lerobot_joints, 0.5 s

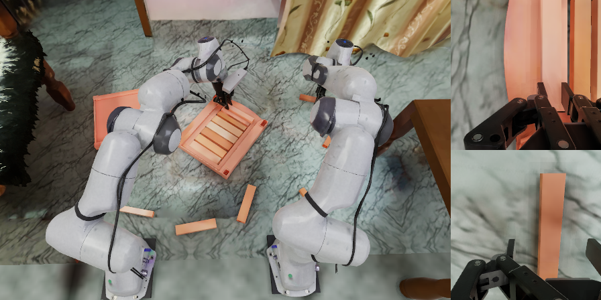R joints -21 53 5 -75 -5 128 -90, 704 -523 22, -1 0 -100, -96 28 1, 80. L joints -21 61 -7 -59 -15 114 -72, 654 -84 49, -21 -27 -94, -80 60 0, 22. Camera -129 -30 1114, 46 -3 -89, -3 -100 2
{"right_j1.pos": -20.8, "right_j2.pos": 53.5, "right_j3.pos": 4.5, "right_j4.pos": -74.9, "right_j5.pos": -4.6, "right_j6.pos": 127.6, "right_j7.pos": -90.1, "right_grip.pos": 91, "left_j1.pos": -20.9, "left_j2.pos": 60.8, "left_j3.pos": -6.8, "left_j4.pos": -58.7, "left_j5.pos": -14.7, "left_j6.pos": 113.7, "left_j7.pos": -71.9, "left_grip.pos": 25}

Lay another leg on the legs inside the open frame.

{"right_j1.pos": -20.8, "right_j2.pos": 53.5, "right_j3.pos": 4.5, "right_j4.pos": -74.8, "right_j5.pos": -4.6, "right_j6.pos": 127.6, "right_j7.pos": -90.2, "right_grip.pos": 43, "left_j1.pos": -20.9, "left_j2.pos": 60.8, "left_j3.pos": -6.8, "left_j4.pos": -58.7, "left_j5.pos": -14.7, "left_j6.pos": 113.6, "left_j7.pos": -71.5, "left_grip.pos": 36}
